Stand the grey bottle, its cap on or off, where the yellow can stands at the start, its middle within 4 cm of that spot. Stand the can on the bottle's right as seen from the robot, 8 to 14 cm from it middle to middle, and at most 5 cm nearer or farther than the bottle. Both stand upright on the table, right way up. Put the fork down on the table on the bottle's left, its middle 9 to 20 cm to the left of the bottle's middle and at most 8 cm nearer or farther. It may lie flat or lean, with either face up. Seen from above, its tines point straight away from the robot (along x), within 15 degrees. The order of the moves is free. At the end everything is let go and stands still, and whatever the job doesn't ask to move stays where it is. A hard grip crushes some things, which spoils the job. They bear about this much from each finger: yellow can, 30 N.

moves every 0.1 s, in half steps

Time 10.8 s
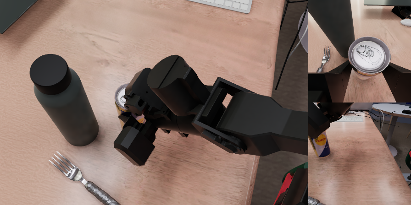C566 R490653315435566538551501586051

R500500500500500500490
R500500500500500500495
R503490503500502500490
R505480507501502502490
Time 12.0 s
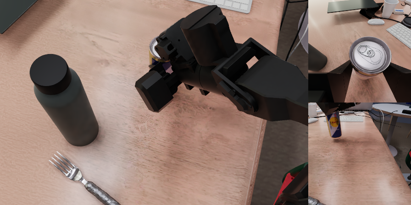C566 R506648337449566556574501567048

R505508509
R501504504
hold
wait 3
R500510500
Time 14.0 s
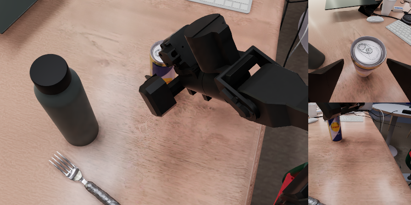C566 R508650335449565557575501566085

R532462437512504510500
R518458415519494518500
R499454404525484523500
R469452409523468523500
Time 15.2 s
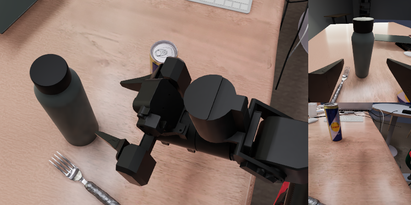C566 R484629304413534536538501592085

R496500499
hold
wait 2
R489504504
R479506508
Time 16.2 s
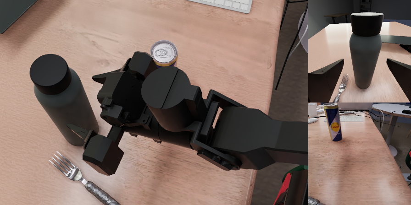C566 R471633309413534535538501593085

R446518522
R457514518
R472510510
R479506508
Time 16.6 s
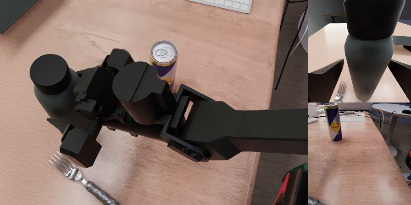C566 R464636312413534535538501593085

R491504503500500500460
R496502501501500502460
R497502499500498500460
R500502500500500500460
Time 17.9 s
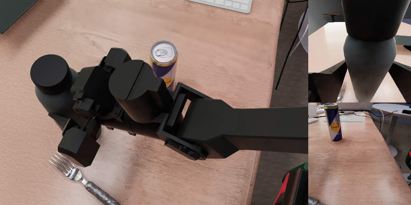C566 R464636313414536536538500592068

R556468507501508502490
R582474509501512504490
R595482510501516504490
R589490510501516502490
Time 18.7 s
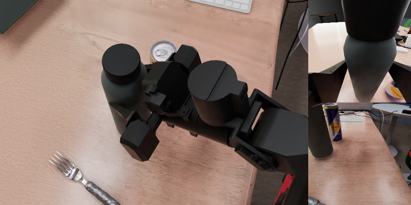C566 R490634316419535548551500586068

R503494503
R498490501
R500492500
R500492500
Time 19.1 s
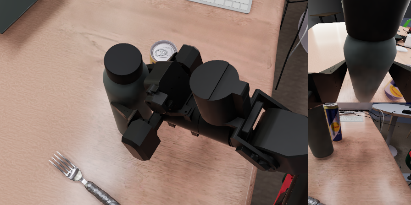C566 R490634316419535548551500586068

R498490501
R498494501
R500496500
hold
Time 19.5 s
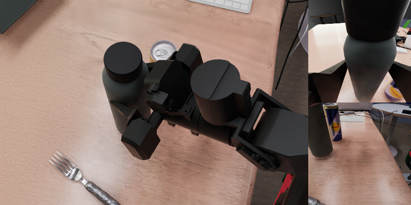C566 R490633316419534548551500586068

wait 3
R500510500
R499520498
R500520500
R500514500
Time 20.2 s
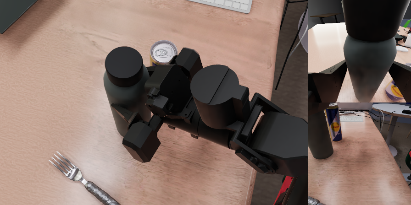C566 R490636316419534548551500586068

R500506500499500498519
R500504500499500498519
R500502500500500500518
hold
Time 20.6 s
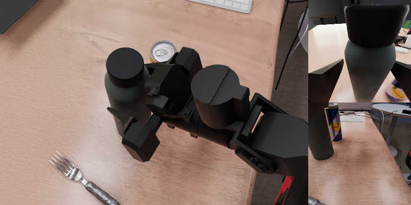C566 R489635316419532548551500586086

R502506499
R502508499
R502504499
hold
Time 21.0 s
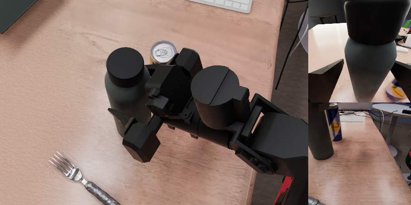C566 R490636316419533548551500586086

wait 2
R509496495
R519492487
R539474473
R557460464
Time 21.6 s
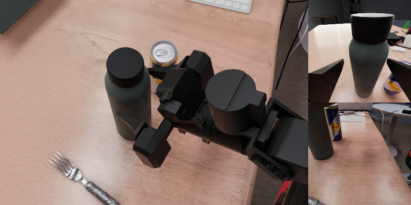C566 R495632312419533548551500586086

R571440455
R578426450
R571432455
R561446463
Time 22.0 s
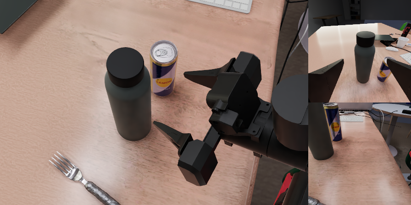C566 R509619303419533548551500586086

R540464475
R526476484
R512490493
R504498499
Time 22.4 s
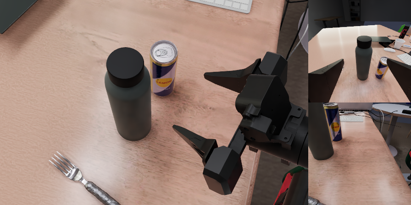C566 R514614300418531548551500586086

hold
hold
hold
hold
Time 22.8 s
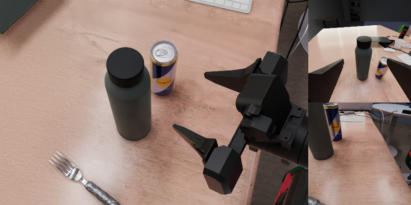C566 R514614300418531548551500586086

hold
hold
hold
hold
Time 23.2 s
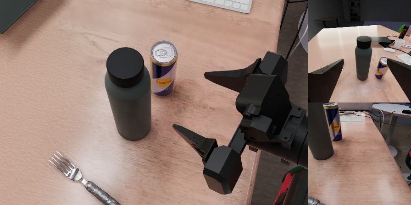C566 R514614300418531548551500586086

hold
hold
hold
hold
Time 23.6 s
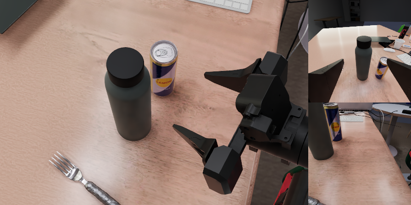C566 R514614300418531548551500586086

done
